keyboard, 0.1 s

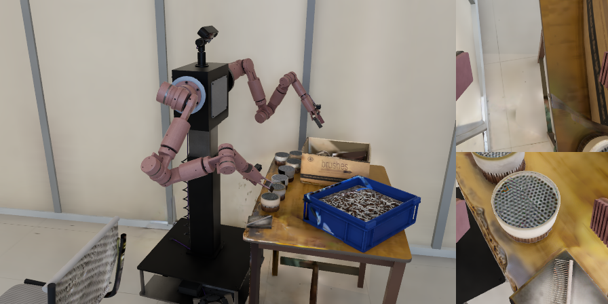R 154 731 1570, 49 70 52, 71 2 -70, 81. L 537 657 2237, 55 82 -19, -33 0 -95, 81. Base. Camera 856, 0 34 94, 100 0 0

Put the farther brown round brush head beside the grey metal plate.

R> d6 r13 s4 k1
